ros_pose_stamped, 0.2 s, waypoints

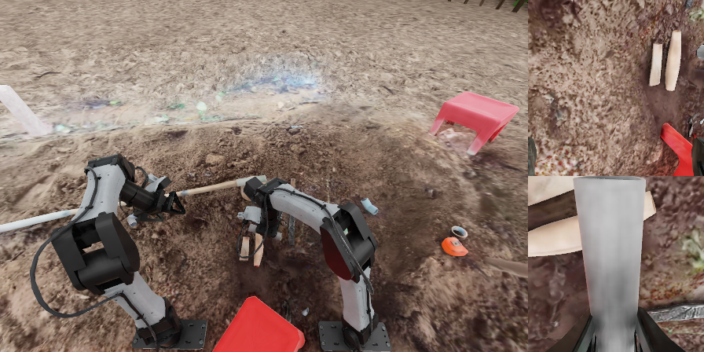R 297 -20 95, 2 -2 -100, 95 -30 3, 26. L 299 303 201, 7 -50 -86, -3 -86 50, 96. Camera -90 8 835, 66 -1 -75, 1 -100 2
right_pose: {position: {x: 0.2967, y: -0.0196, z: 0.0954}, orientation: {x: 0.807, y: 0.591, z: 0.004, w: 0.014}}
right_gripper: {position: 0.0258}
left_pose: {position: {x: 0.2985, y: 0.3025, z: 0.2012}, orientation: {x: 0.965, y: -0.003, z: 0.036, w: 0.260}}
left_gripper: {position: 0.0958}

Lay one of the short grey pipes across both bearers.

right_pose: {position: {x: 0.2915, y: 0.0154, z: 0.0754}, orientation: {x: 0.707, y: 0.706, z: 0.016, w: 0.022}}
right_gripper: {position: 0.0191}
left_pose: {position: {x: 0.2985, y: 0.3025, z: 0.2011}, orientation: {x: 0.966, y: -0.005, z: 0.035, w: 0.258}}
left_gripper: {position: 0.0960}
